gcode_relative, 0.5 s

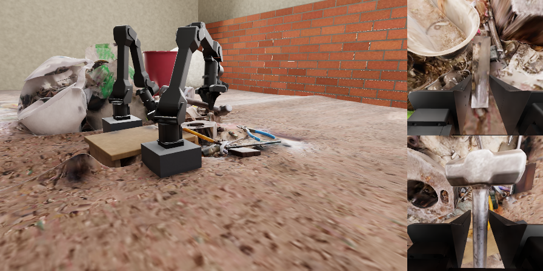R 297 -28 289, -16 -14 -98, -14 -98 17, 27. L 231 322 159, 40 -17 -90, -48 -88 -5, 28. Camera -360 -952 480, 54 80 -27, 83 -56 0

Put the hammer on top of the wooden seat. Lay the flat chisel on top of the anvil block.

T1 G91 G1 X0.0 Y0.0 Z0.0 A0.0 B0.0 C0.0 S0.0
T2 G91 G1 X-22.2 Y-30.7 Z85.6 A0.0 B0.0 C-0.1 S0.0
